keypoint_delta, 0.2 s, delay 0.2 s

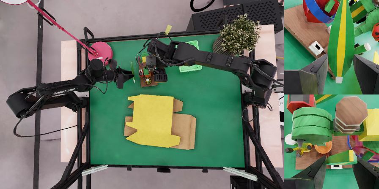R -38 750 171, -51 86 -4, -7 0 100, 31. L -153 764 136, 89 43 11, 41 -69 -60, 31. Camera 854, -12 99 4, 99 12 0

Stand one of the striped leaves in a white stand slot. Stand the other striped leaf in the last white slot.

R500500500498500531503501469 L501501513494504511524455483
